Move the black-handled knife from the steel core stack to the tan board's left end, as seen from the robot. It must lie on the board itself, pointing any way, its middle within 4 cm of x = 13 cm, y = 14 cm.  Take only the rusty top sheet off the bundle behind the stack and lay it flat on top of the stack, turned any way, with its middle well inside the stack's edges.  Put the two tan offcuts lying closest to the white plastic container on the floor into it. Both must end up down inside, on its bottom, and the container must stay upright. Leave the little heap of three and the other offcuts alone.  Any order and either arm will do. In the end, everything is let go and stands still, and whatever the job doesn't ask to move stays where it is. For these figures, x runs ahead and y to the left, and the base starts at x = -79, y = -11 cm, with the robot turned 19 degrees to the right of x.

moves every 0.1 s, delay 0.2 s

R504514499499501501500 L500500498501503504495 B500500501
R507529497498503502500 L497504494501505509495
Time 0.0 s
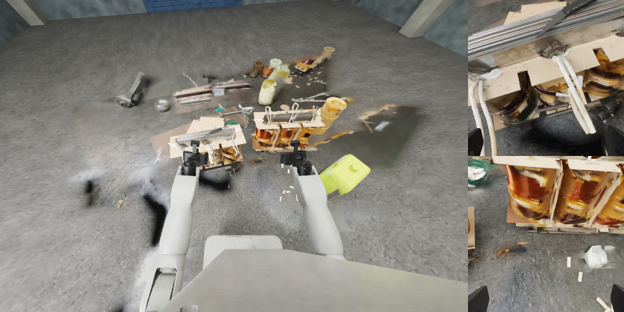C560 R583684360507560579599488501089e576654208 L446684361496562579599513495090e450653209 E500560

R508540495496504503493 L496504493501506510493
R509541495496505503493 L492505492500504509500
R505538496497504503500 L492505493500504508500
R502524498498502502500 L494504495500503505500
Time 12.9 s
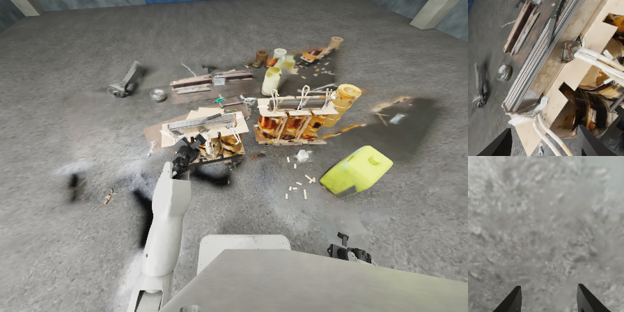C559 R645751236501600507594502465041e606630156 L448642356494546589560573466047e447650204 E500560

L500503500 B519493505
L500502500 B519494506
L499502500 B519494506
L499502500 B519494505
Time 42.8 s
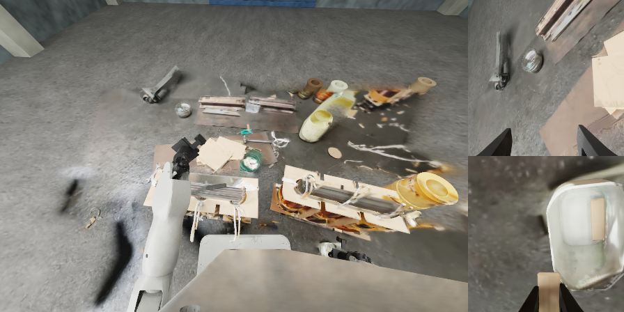C559 R647760230491599506595511471015e624620166 L444637355494546589560573466047e443645203 E500560

R512501508500497501500
R509502506499497501500
R508502504499497501500
R508502506500497501500
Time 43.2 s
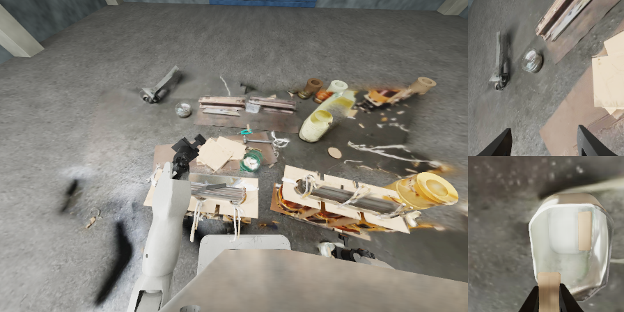C559 R651760232488599504596513476015e628619171 L444637355494546589560573466047e443645203 E500560

R510502506500497501500
R510502506500497501500
R507501505
R505501504
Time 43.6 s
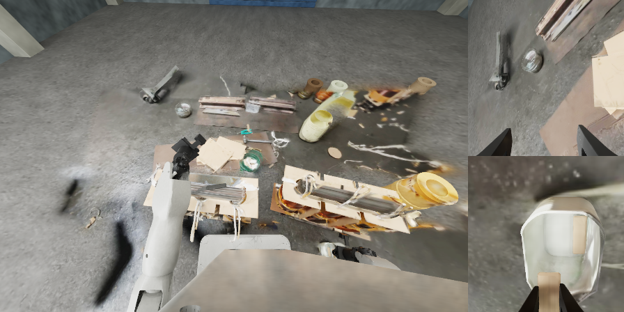C559 R654760233486599503597515480015e630619175 L444637355494546589560573466047e443645203 E500560

R502502502
R500502501
R499502500
R499502500
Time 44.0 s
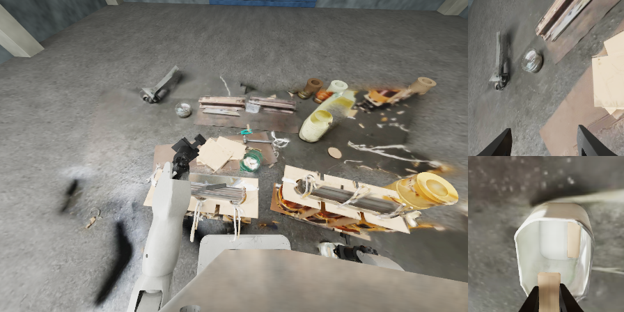C559 R655760235486599503597515481015e631619177 L444637355494546589560573466047e443645203 E500560

R500502500
R500502500
R500502500
R500502500
R500503500
R500502500
R499502501
R499502500
R500502500
R500508501500498500500
R500514501500497500500
R500517503500497500500
R500516506500498500500
R498518506
R496520505
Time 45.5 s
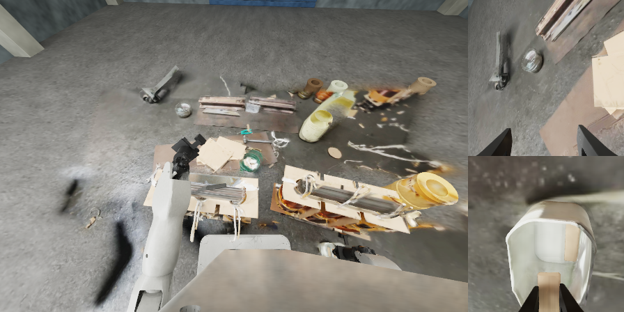C559 R656764234486599501598514485015e631621180 L444637355494546589560573466047e443645203 E500560

R494522504
R494522504
R494521505
R495520505 Le506503500
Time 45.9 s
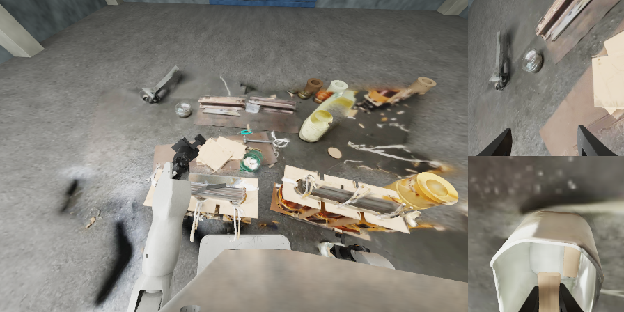C559 R655771234486599501598514486015e627626187 L444637355494546589560573466047e443645203 E500560

R496513505501500500514 Le506503500
R497506504501500500509 L501502500
R498502503501500501505 L501502500
R500502500
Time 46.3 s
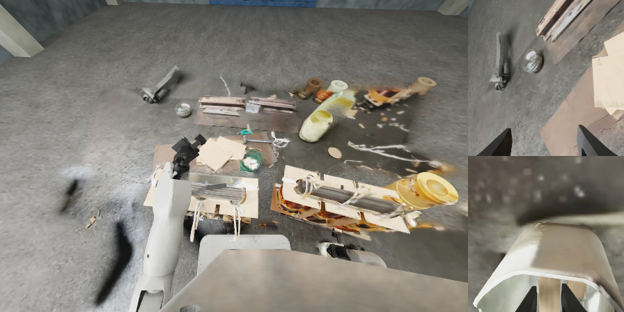C559 R654776235486599502598514486021e623630193 L445637355494546589560573466047e444645203 E500560

R501502501
R501502500
R502493500 L504505494495504504500
R503484500 L507508488491509509500
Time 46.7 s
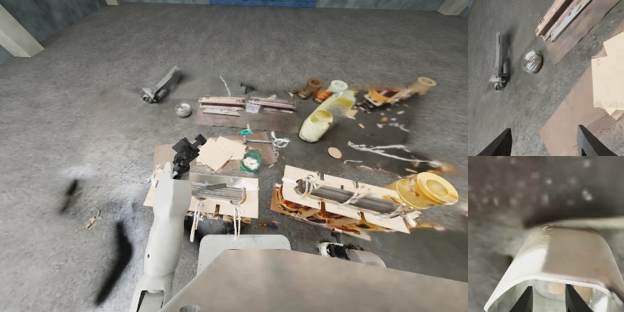C559 R653777235485599502598515486024e623630192 L445637355494546589560572466047e444645203 E500560

R506474497499500499509 L506506486490511512500
R509471492499500499509 L504505486490511512500
R503471488499500499511 L505506487491510510500
R498481489500499499506 L503503493495506506500
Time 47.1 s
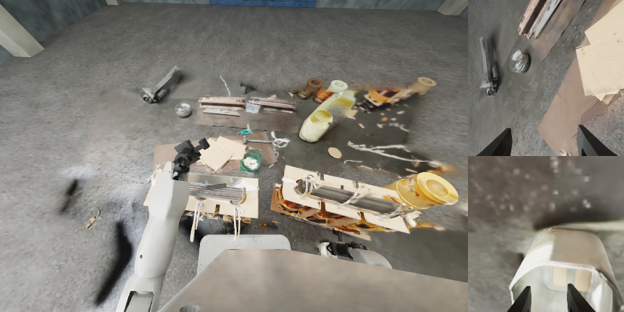C559 R653769238485599504598516486029e627626186 L448640351499557582547573451047e435643203 E500560

R490480490501499498500 L502502495496506506500
R489481490 L504503495495506505500
R478478489502500498500 L506503493494507507500
R475480485502500496500 L504503492494507508500e482495507
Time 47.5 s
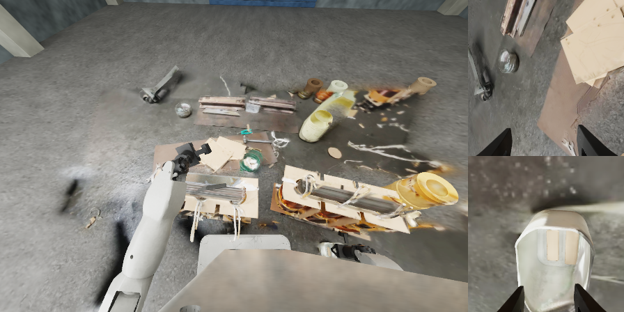C559 R654759237488599505598513487036e632618175 L450643346501565576535571439047e425640204 E500560

R471480483502501496500 L503502493495508508500e482495507
R466482483502501496500 L505503492494508507500
R464481483503501496500 L506503490492509508500
R470484485502500498500 L503500492494508508500
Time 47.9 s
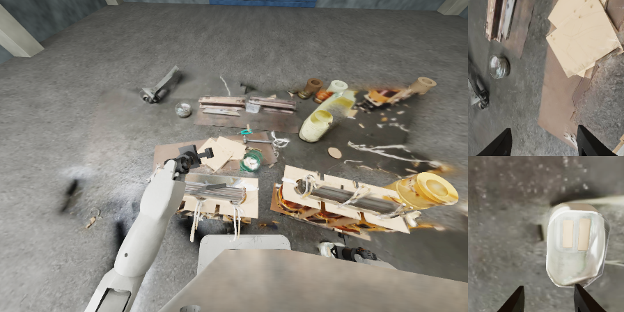C559 R647749235495599510599506487036e631612162 L452644343502572570522568430047e417638207 E500560

R475487486502500498500 L502498493494509509500
R480487489502501497500 L504500489491510510500
R489491495 L507499484489508507500
R494498497 L504494484490505505500
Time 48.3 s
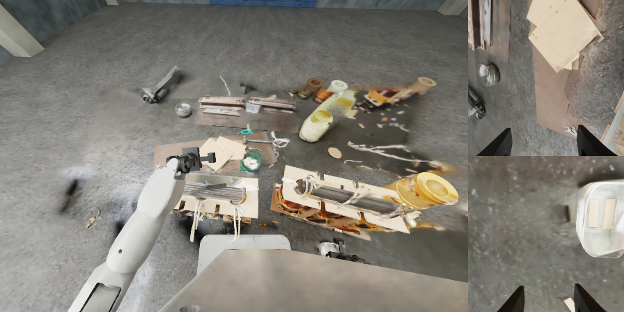C559 R635743230499599513599503487036e626608152 L455646338502580560505560420047e410634211 E500560

R500503497 L505490480488502502500
R500503499 L506488477486501501500
R500503499 L506485475486500500500e476483524
R500502499 L505483475486500500500e470478526
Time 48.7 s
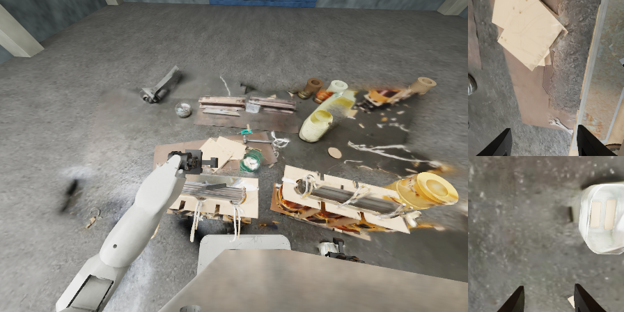C559 R633740230500599514599502486036e624607149 L457644328500590543497543410047e404630217 E500560

R500502499 L502481474486500501500
R500502499 L502480477487500501500
R500502500 L505482479487499501500e440427551
R500502500 L506482477485498502500e445421555
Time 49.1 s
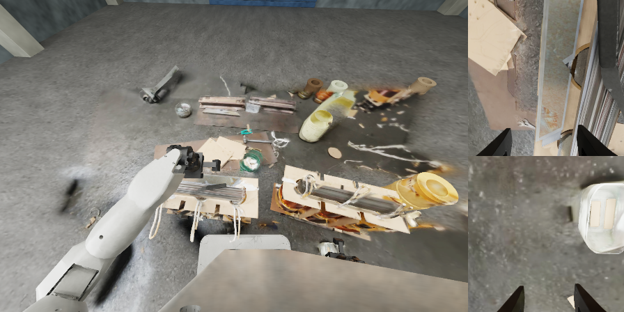C559 R633741230500599514599502486036e624607149 L461639317502597524497524403047e394622227 E500560

R499502500 L510482478487494501500e464435541
R500502499 L514484476489494497500e481451522
L510486481491494499500e493460509
R500493505 L501486495497497502500
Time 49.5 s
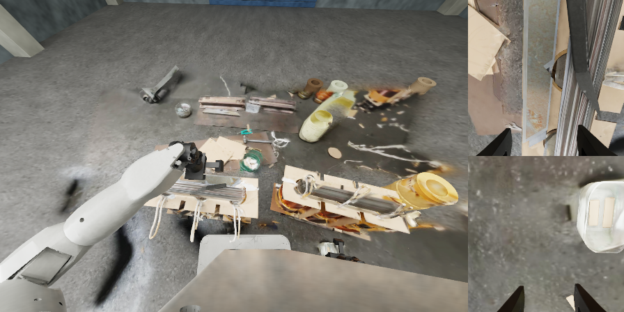C559 R634742228501599513599501486036e624607150 L465637311503599513498513401047e383607237 E500560

R500492506 L500489502500497504500
R500492506 L511492496498497498500
R500493504 L512493493497497498500
R499493503 L510495493497497501500
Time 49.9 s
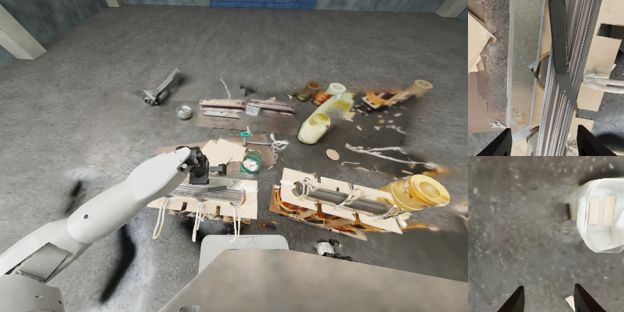C559 R632754227501599514599501484036e619615154 L466645310501600508501508400047e381609240 E500560

R500493504 L511493494498497499500
R499492505 L509492495498496499500
R499492504 L509493494497497501500
R499492504 L512496493497497500500
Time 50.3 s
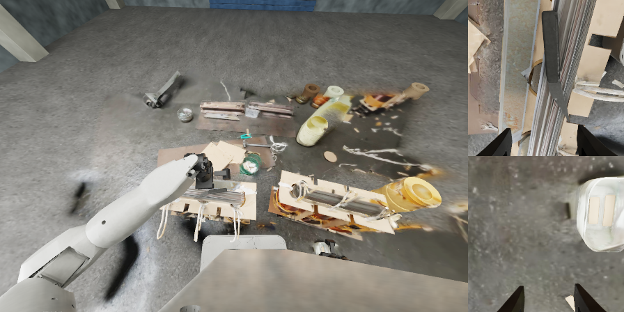C559 R635768226501599513599501486036e620625159 L471658306502600506507505400047e390622233 E500560

R499493504 L509494496497496501500
R500493505 L514496493496494500500
R499493505 L512508493497496500500
R499492506 L510521493498498500500
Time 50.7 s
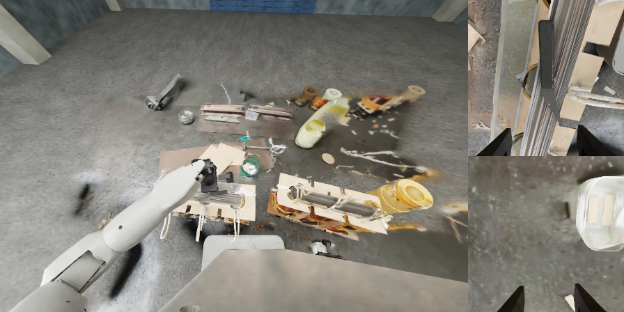C560 R629776226501599513599501485036e610629165 L468666305501600503511503401047e391627229 E500560

R498495504 L505529496
R499497501 L502530497
R499498500 L502525496
R499498500 L502519497e517508486
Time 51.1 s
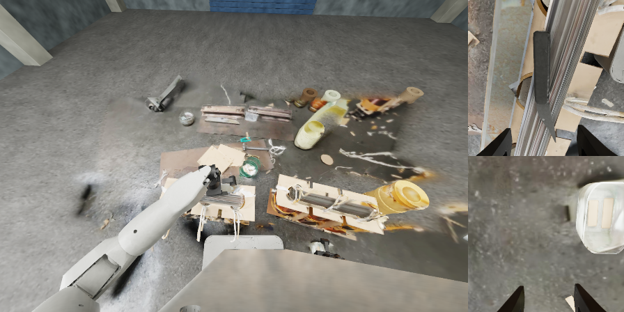C559 R632780230501599514599501485036e613632171 L474679306500600502514501401047e401634226 E500560

R499498500 L502512498e517507487
R499498500 L503510498
R499498500 L503509498
R499498500 L501508499
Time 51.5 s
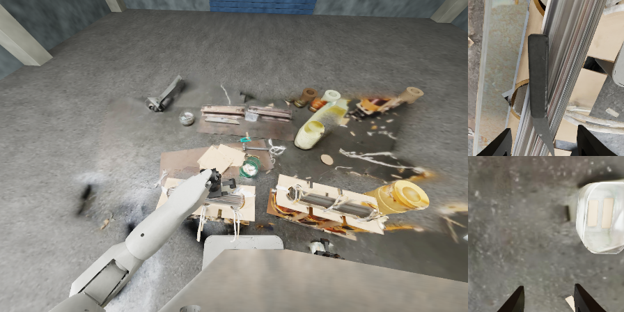C559 R632780230501599514599501485036e613632171 L474686306501600501514501401047e406637221 E500560

R499498500 L500508498e513503491
R499498500 L500507499e515504490
R499498500 L503507498
R500498500 L503507498
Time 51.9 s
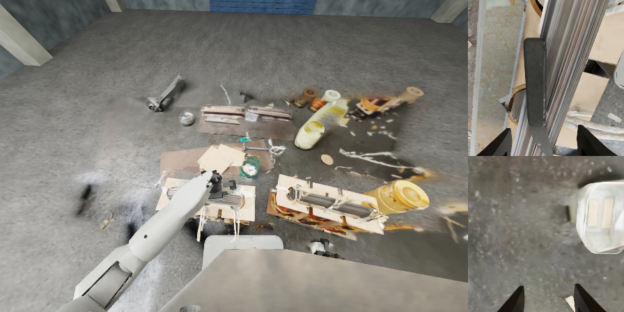C559 R632780230501599514599501485036e612632171 L473690306500600501514501401047e408639219 E500560

R500498500 L501503499
R500498501 Le506499497
R500498500 Le505498497
R501497500 L502499498
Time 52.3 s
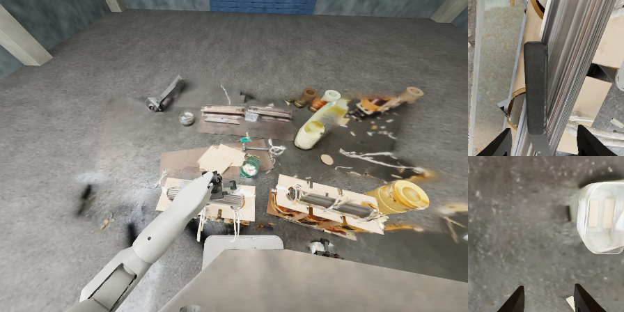C559 R632780230501599514599501486036e612632171 L474692306501600501514501401047e411640217 E500560

R500498499 L502499499
R500498499
R500498500
R500498500
R501497500
R500498500
R500498500 L500498500
R500498500
R501498499 L500498500
R500497500 L500505503499501501500
R501497500 L500512506
R500498500 L500514507500501500500
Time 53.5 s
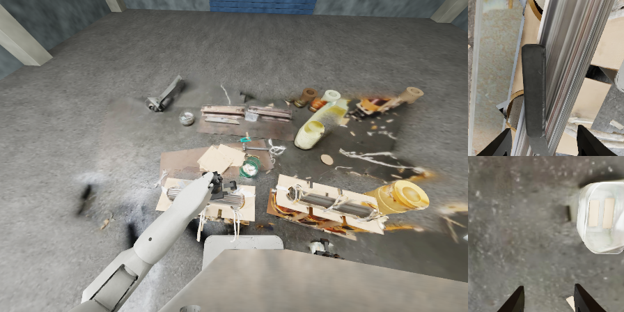C559 R632780230501599514599501485036e612632171 L474693305501600500514500401047e412641216 E500560

R501498500 L501511508
R501498500 L502509504e513504496
R500497500 L501509502e514504494
R500497500 L502508501
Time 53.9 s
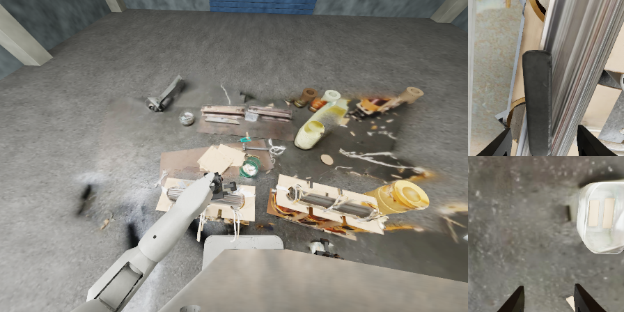C559 R632780230501599514599501485036e612632171 L474699307500600500512500401047e415642217 E500560

R501498500 L501510498
R501498500 L500506498499501500492
R500498500 L499501500500501500492
R500497500 L500497501500500500485
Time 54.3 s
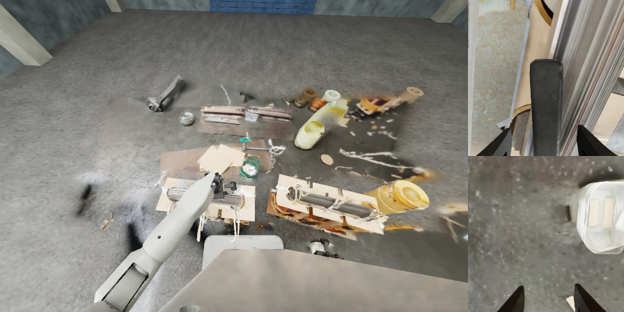C559 R632780230501599514599501485036e612632171 L474703308501600500513500401046e419644215 E500560

R500497500 L500497501500500500485
R500498500 L501497501500500500485
R501498500 L501497501500500500485
R501498500 L500497501500500500487
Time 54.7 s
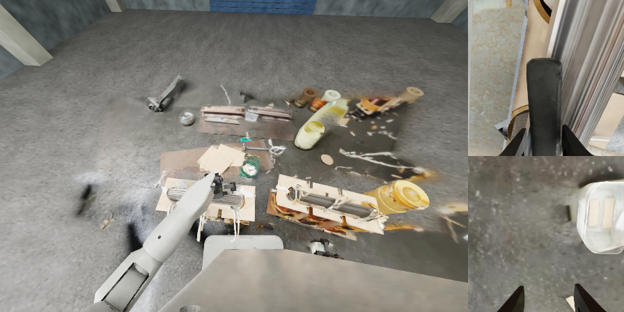C559 R632780230501599514599501485036e612632171 L474703308500600500512500401024e419644215 E500560

R500498500 L500497500501500500488
R500497500 L500497500500500500492
R500497500 L500497500500500500492
R500498500 L497485502503500501492
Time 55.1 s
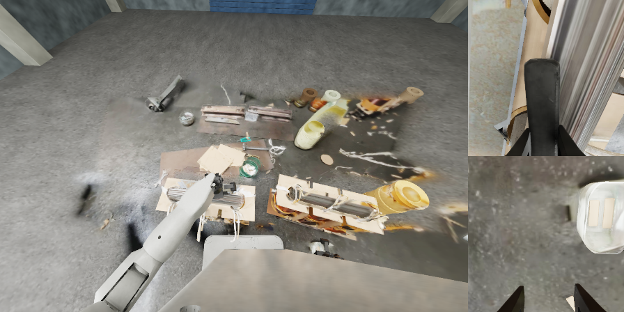C559 R632780230501599514599501485036e612632171 L474703308500600500512500401019e418644215 E500560

R501498500 L495474502505500501490
R501498500 L485471505505494501490e495496490
R500497500 L474477505503488501490e499497487
R500497500 L466488506502484501490
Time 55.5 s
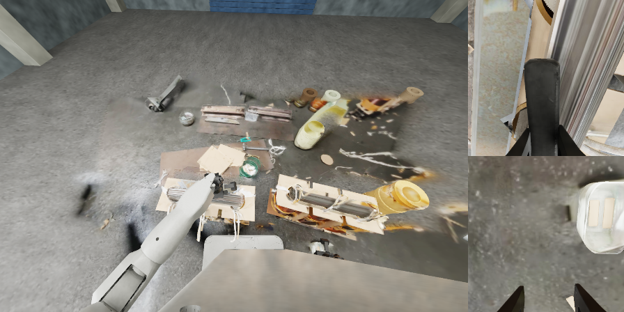C559 R632780230501599514599501485036e612632171 L474698308500600503513503401019e417643214 E500560

R500498500 L468496503500485500490
R501498500 L476498501500489500490
R501498500 L474498503500488500490e513503488
R501498500 L467498505500486500490e518505487
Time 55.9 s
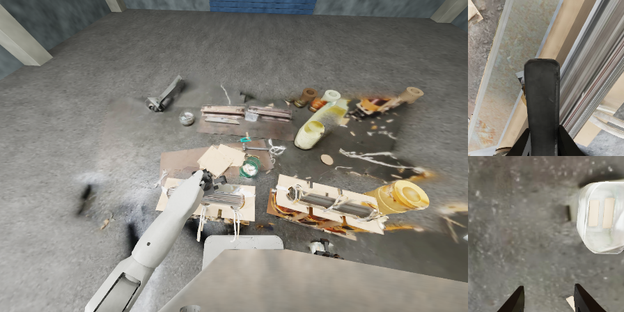C559 R632780230501599514599501485036e612632171 L461694311498600506532506405019e417643210 E500560

R500497500 L474499504500488500490
R500497500 L480501501499489499490
R500498500 L472500503500486500490e518504494
R501498500 L471497506501487500490e524506494
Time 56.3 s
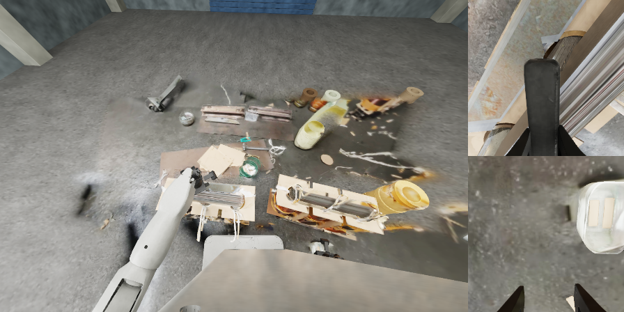C559 R632780230501599514599501485036e612632171 L449694313496600506548507412019e421645207 E500560

R501498500 L475499505501487500490
R500498500 L479501503500487498490
R500497500 L477499503500488499490e523505502
R500497500 L469497506500488501490e527506505
